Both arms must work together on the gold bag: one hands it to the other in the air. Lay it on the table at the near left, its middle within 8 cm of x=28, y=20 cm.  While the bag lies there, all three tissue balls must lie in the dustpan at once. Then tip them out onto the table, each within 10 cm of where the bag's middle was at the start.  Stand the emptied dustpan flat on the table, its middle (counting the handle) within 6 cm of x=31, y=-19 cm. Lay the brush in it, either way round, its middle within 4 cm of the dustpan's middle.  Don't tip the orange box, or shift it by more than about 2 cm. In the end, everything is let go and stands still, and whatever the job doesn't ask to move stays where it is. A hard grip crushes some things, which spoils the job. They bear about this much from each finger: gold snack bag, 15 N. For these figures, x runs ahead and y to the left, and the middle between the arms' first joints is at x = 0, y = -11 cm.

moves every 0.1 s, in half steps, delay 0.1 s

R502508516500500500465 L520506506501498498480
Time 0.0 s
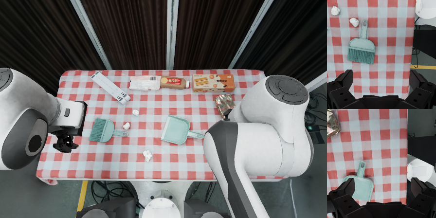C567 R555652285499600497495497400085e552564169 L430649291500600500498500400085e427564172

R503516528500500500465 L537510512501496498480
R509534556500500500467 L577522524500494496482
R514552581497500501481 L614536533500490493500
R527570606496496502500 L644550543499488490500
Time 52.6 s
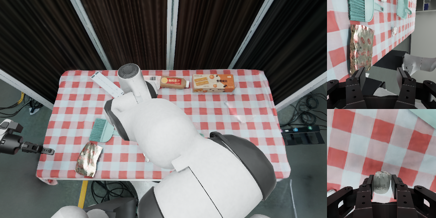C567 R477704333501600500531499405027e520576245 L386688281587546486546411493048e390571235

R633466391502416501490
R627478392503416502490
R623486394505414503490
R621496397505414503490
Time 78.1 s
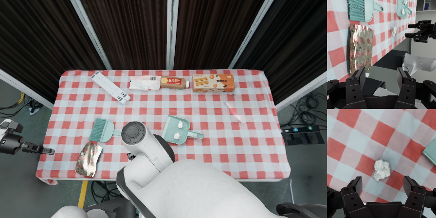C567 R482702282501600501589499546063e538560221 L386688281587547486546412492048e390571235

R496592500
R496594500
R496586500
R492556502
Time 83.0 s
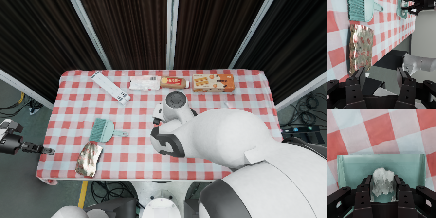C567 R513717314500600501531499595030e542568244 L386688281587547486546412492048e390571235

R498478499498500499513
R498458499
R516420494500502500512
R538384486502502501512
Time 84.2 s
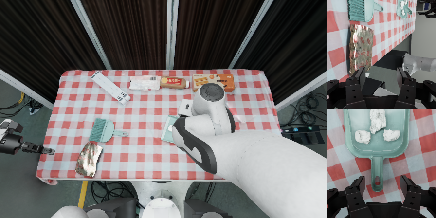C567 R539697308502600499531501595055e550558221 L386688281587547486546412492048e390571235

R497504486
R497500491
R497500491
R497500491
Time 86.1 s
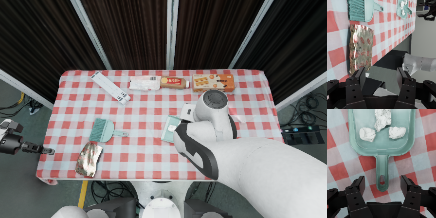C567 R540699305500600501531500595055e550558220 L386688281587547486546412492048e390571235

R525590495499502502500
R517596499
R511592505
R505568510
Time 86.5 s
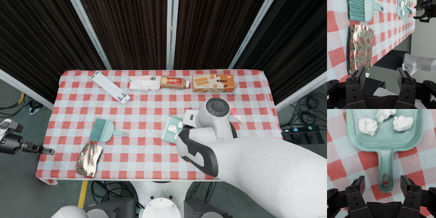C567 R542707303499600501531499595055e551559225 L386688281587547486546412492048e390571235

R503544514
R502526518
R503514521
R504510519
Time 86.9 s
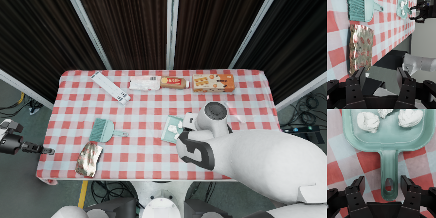C567 R543713302499600500532500595055e550561231 L386688281587547486546412492048e390571235

R503510514
R500510507
R497508501
R495504497498498499460
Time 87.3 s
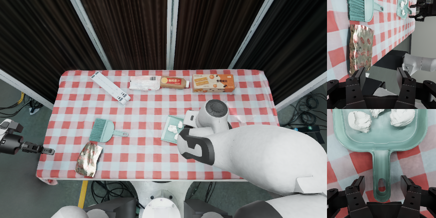C567 R543714305499600500532500595055e551562234 L386688281587547486546412492048e390571235

R495500497501498498460
R498498499501500498460
R501496498501500498462
R513478499501502498469
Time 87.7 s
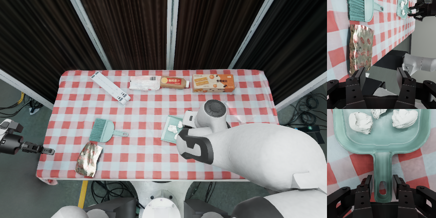C567 R543714305499600500531500595031e550563235 L386688281587547486546412492048e390571235

R523458498500504500469
R559440500500508500469
R592426502500512500490
R622424503500514500490
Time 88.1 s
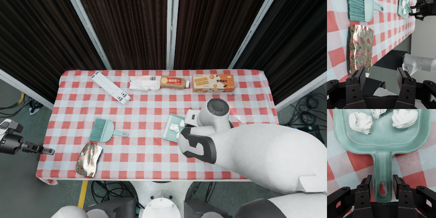C567 R547712306499600500533500594031e552562233 L386688281587547486546412492048e390571235

R638432501500516500490
R640446498501516503490 L502486501507508504500
R635458497500514504490 L505470503512516508500
R630470498500514504490 L527446510522532517500
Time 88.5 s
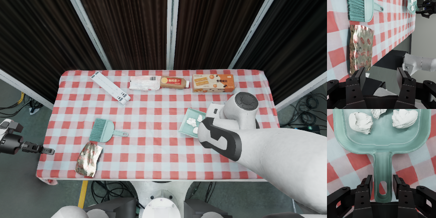C567 R568705308500600501541499591031e556560227 L386687282587547486546412491048e391571235

R626476500498516506490 L547428516531546525500
R624482504498516506490 L577428521538560534500
R623490508498516506490 L598440521541566540500
R626500512498516506490 L611468517543568544500
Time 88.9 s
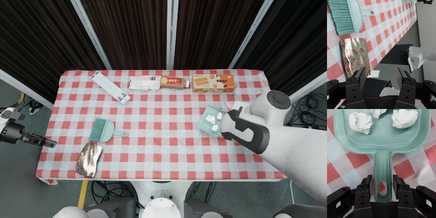C567 R589701308500600502548498588031e560560227 L393679289581555478547418468048e399567233

R626510515497516505490 L613492513544570545500
R628518516496516507490 L606512509546568547500
R628522519497516508490 L599526509544568545500
R618532519497514505490 L591534511546568544500
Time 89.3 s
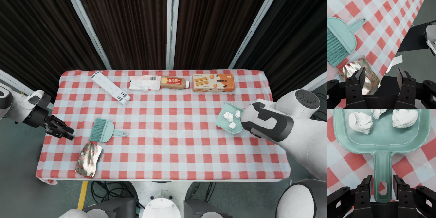C567 R610702308500600503556498583031e566563232 L412677297561573470544437436048e415560229

R607538519494514501490 L587540513546568544500
R557512523480510483490 L580546516548568543500
R513482528467506467490 L576552518548568543500
R474446536462504456490 L570560517548568543500
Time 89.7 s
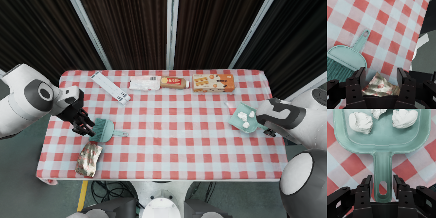C567 R627706309505600497560499580031e570567240 L429683304538589474528462412048e426558225

R450420544462504452490 L565566518547568542500
R446410543464502453490 L551572514545566541500
R454408534464504453490 L537578512543562537500
R459412531466504454490 L518572505534550529500
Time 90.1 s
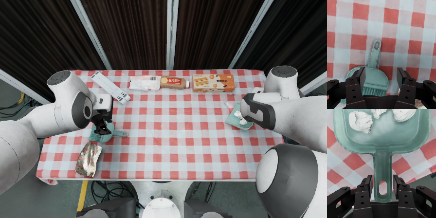C567 R620698315529593477560501580031e563568244 L442693309514598488503487401048e432558224

R463418531467504452490 L506566502525538524500
R470438528471504460490 L497546498515524514500
R474454529477504466490 L496528500509514508500
R487474520484504477490 L496514500506508506500
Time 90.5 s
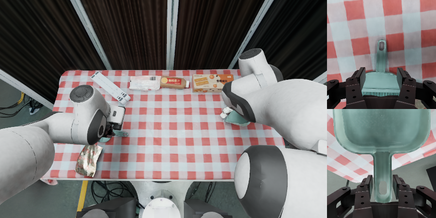C567 R614687319548580464560500580031e556569247 L445701310503600497486498401048e432559227

R498486511490504486490 L493506500506506506500
R503488502494504491490 L493504500506504506500
R505486496497504493490 L493504500506504506500
R502484494498504496490 L493504496504502505500
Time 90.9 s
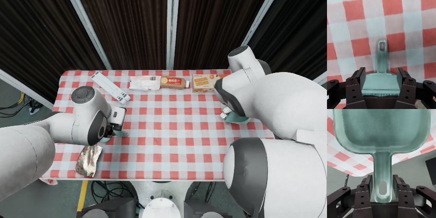C567 R613687322553575460560500580031e554572251 L445702310502600499484499401048e431559228

R500482496 L494504494
R499484497 L496502495
R497488498
R494494498
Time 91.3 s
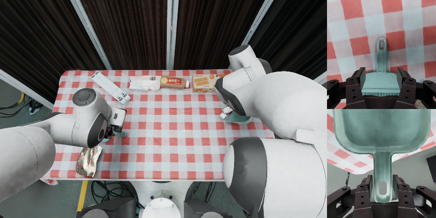C567 R614685322554573458561500579031e554572251 L444703310501600500483500401048e431559228

R492498497
R492500497
R495500497
R498500496
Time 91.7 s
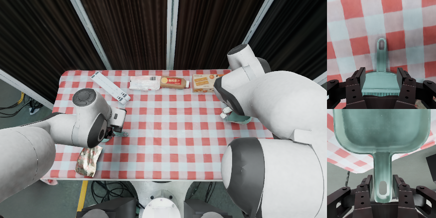C567 R613684322554573458561500579031e553572251 L444703310501600500483500401048e431559228

R499500494
R498500496
R498502496
R495502497
R495502497
R497502498
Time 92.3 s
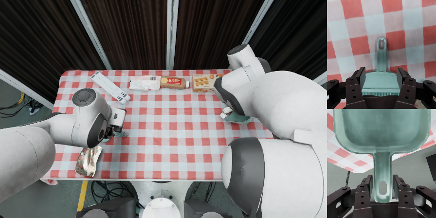C567 R613684322554573458561500579031e553572251 L444703310501600500483500401048e431559228

R498500496
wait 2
R514492485 L500514500
R531486475 L498532499
R554462457506498506490 L498558499
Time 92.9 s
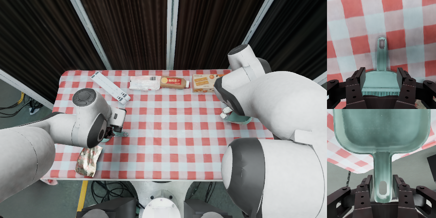C567 R613684321553573458562500578031e554571250 L444703310499600500483500401048e431559228

R574442445510498511490 L501582498498496496500
R517446440516494520490 L509596497495496492500
R453456436521490526490 L516600498495496490500
R384482437523488527490 L517588499495498490500
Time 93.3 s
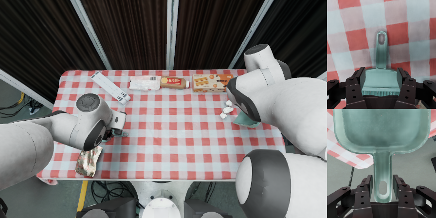C567 R619678313548578459564501577031e556566242 L441709309496600502483502401048e427561234

R336504437524488530490 L517574504495498490500
R319520438524488530490 L516550508495498492500
R321528439525490528490 L514532511497498493500
R329532440525492528490 L511522512
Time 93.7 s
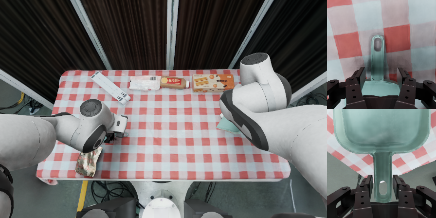C567 R597678304537588470560502580031e557559224 L442717308498600501484501401048e424564242

R337534440525494528490 L510518511
R340536442525494528490 L509518508
R341536445526494526490 L510518507
R341540445524494525490 L508518505
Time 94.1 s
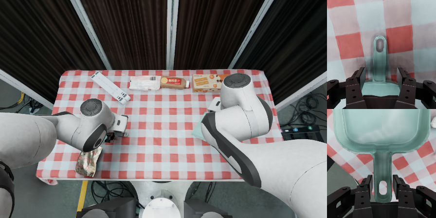C567 R571685295524595480557503582031e558557210 L442718309499600501484501401048e423565243

R342542446524496525490 L507516504
R344550447523496527490 L505512503
R346556451525496528490 L502506504
R357568453523496524490 L499500502
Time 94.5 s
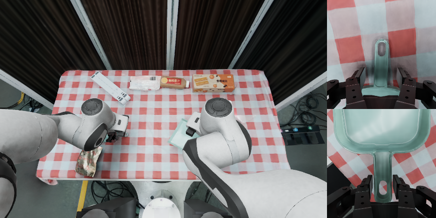C567 R546693286510599491554502584031e558557202 L444720310501600500485500401048e422567246

R365580455519496519490 L497494501
R399584468511498512490 L498494499501500503460
R430592483505500503490 L497494498501500503460
R465584503 L497494498501500503460
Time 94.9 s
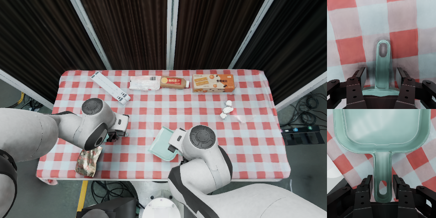C567 R527703277499600500553501585031e557557204 L444721310501600500485500401039e422567247

R485574516 L497492493500500500469
R500500500500500500490 L500500500500500500480
R500500500 L500500500500500500480
R497488505 L500500500500500500480
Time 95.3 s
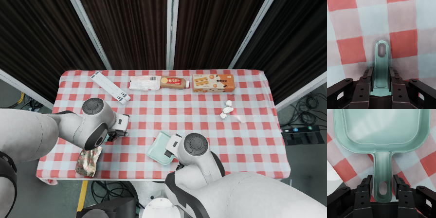C567 R525711275499600499553501585031e552557213 L444720310500600500485500401020e422567246

R497490505
R497492505
R497492505
R497494505
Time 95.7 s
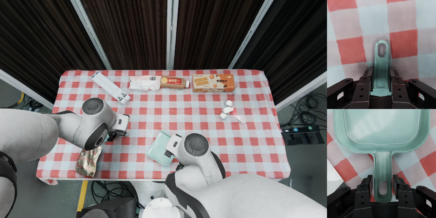C567 R525710275499600500553501585031e552557212 L444720310500600500485500401020e422567246

R498494503
R499498502
R500500500
hold
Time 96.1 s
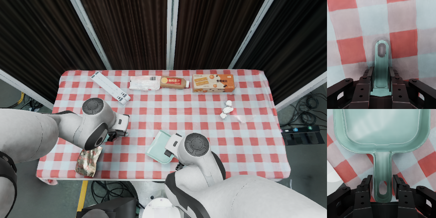C567 R524709276498600501553500585031e553557211 L444720310500600500485500401020e422567246

hold
hold
hold
hold
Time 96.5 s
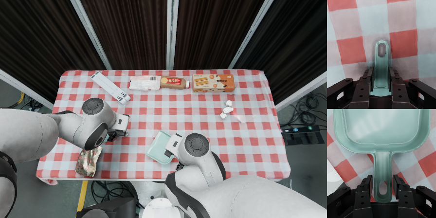C567 R524709275498600501553500585031e553557212 L444720310500600500485500401020e422567246

hold
R497506512499500497490
R495514523
R494522527
R493532529498502496490
R495532526
R496532521
R495528518
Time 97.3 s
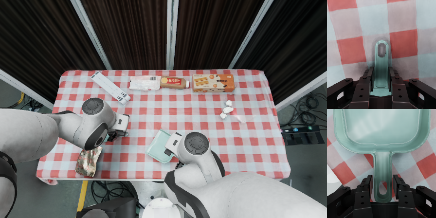C567 R524710277498600501554500584031e552557213 L444720310500600500485500401020e422567246

R494522517
R494520517
R494518517
R494518513
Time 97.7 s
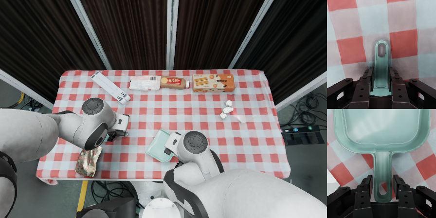C567 R524711278499600501554500584031e550557215 L444720310500600500485500401020e422567246

R498518506
R500514500
R502508497
hold
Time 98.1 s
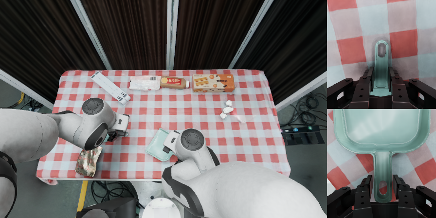C567 R523713279500600500553500585031e548558219 L444720310500600500485500401020e422567246

R499496497
R499494497
R499494497
R499494497
R499494497
R499494497
R499494497
R499494497
R499494497
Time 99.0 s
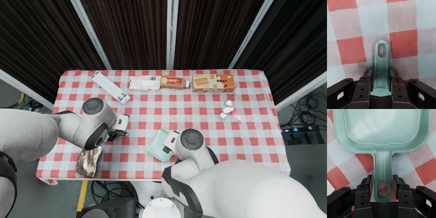C567 R524714279500600499553500585031e547558220 L444720310500600500485500401020e422567246

R499494497
R499494497
R500496496
R502498494
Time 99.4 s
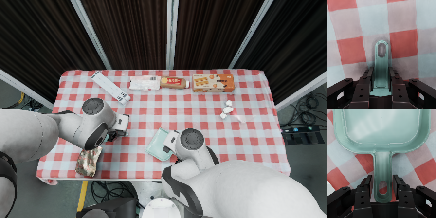C567 R523713280500600500554500584031e548558220 L444720310500600500485500401020e422567246

R502500494
R502500494
R502500497
hold
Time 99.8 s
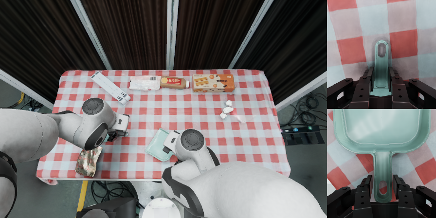C567 R523713279500600500553500584031e548558219 L444720310500600500485500401020e422567246

hold
hold
R500500500500500500524
R502500501500500500524
R502500501500500500524
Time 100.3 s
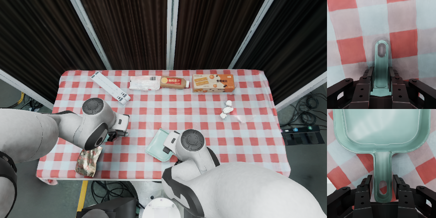C567 R523713279500600500553500584035e548558219 L444720310500600500485500401020e422567246

R502502501500500500516
R502478501500500500505 L503478499
R502456501 L507458497
R509416504 L529420488499504497490
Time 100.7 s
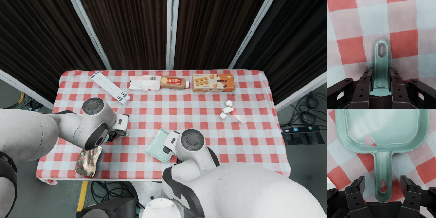C567 R523712279500600499554501584055e549558217 L444720310501600500485500401020e423566245

R517384511 L547388475498508496490
R556366527 L573374457497518498490
R597362541506500499500 L591374440498524499490
R639382554506500499500 L610396426498526499490
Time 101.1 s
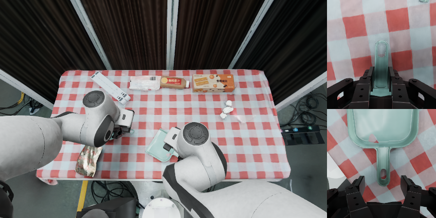C567 R525698279500600498554502584055e558557202 L456708310507600498482499402020e428562236

R663406560 L621420416498528496490
R677434562 L629444414497528493490
R680452564 L635462416495526492490
R673468564 L638478420495526490490
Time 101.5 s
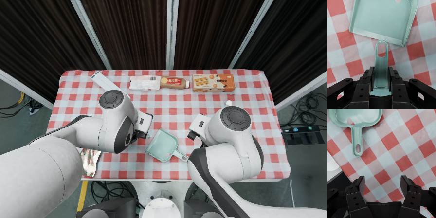C567 R547683286498600500555501584055e566559186 L477696301510599496469500405020e439558220

R667478563499496494500 L640488424493526488490
R638490556497494493500 L645498427493526486490
R614502548495494492500 L650508430491524485490
R578512534494496491500 L643528438488520485490
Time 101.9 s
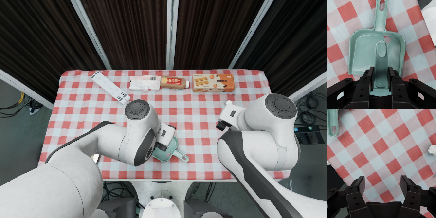C567 R567677293496600503555500584055e567560185 L498694290513599494455501411020e442558218

R553516525492496490500 L633546445488516485490
R539518518495496490500 L589560465489512488490
R532516516494494491500 L555568478489506491490
R531514515497494491500 L525568490492502495490
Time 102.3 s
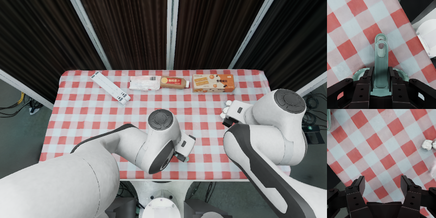C567 R572677295496600502555500583055e567559188 L516698283518598491448502415020e442560227

R531512515497494491500 L509564497493500496490
R529512514495496492500 L504558498
R522512510496498495500 L505552496
R516512505 L505534496
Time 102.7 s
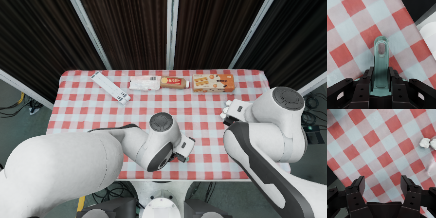C567 R574677296499600501553500585055e566559191 L517707283520597489448501415020e442564239

R508508503 L508520495
L507506497
L506500499
R496496500
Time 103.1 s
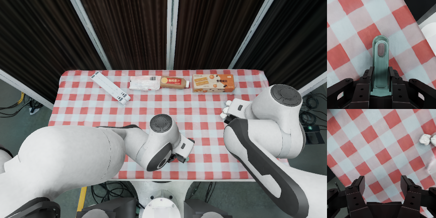C567 R576679297501600499553501585055e565558195 L517711282520597488448500415020e442566243

R496496500
R497496498
R495496497
R496496495
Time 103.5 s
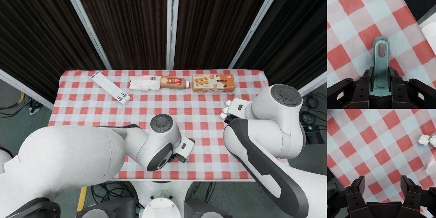C567 R576679297501600499553500585055e565558194 L518710282520597488447500415020e442566243

R496496495
R496496495
R496496495
R496496495
R496498495
R496500495
R498502496
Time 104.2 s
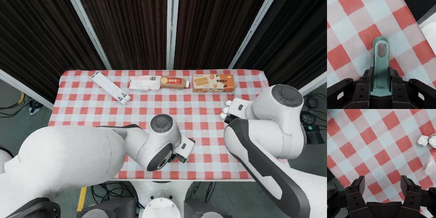C567 R576678297500600500553500585055e566558194 L518710282520597488447501415020e442566243

R499502497
hold
hold
hold
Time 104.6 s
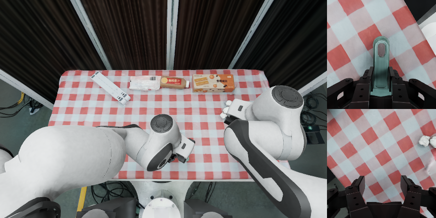C567 R575679297500600500553500585055e566558193 L518711282520597488447500415020e442566243

hold
L500500500500500500522
L500500500500500500522
L500500500500500500522
L500500500500500500513
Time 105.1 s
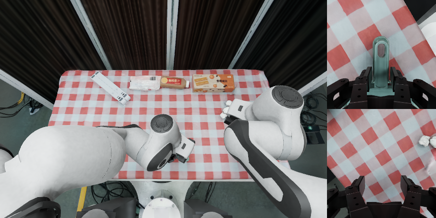C567 R575679297500600500553500585055e566558193 L518711282520597488447500415035e442566244

L500482500
L500462500
L499424502
L494390506
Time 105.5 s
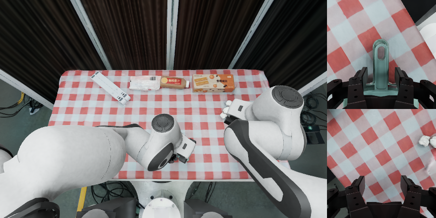C567 R575679297500600500553500585055e566558193 L519709281520597486447499415042e442566242

L484366506
L477358506508502505500
L473380501510502507500
L474404500511502505500
